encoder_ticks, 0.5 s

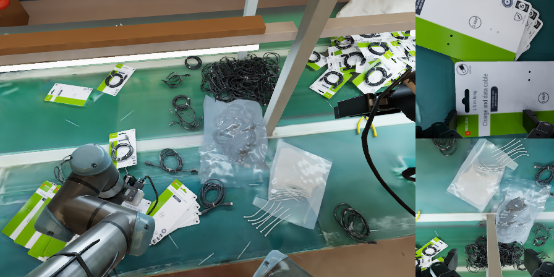R joints 45 -126 110 -95 -70 -40, 376 -317 411, 47 2 -88, 0 100 3, 87. L joints 66 -87 139 -136 -89 -86, 365 245 6, -9 5 -99, -88 47 10, 88. Camera 150 1 754, 51 -6 -86, -12 -99 0
2564,614,3304,972,1251,1590,87,2796,1056,3626,502,1030,1071,88

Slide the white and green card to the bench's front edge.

2564,614,3304,972,1251,1590,87,2792,1042,3641,501,1029,1064,88
